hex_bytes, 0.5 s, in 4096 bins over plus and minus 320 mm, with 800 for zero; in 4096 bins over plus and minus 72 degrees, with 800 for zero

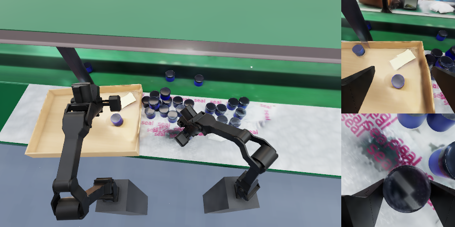R 75 909 399, -22 94 24, 73 -1 69, 53. L -304 669 450, -4 65 76, 100 1 5, 86. Camera 959, -1 87 49, 100 2 0

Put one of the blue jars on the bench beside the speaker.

7E78038467F88117F72AA800800800800800800000
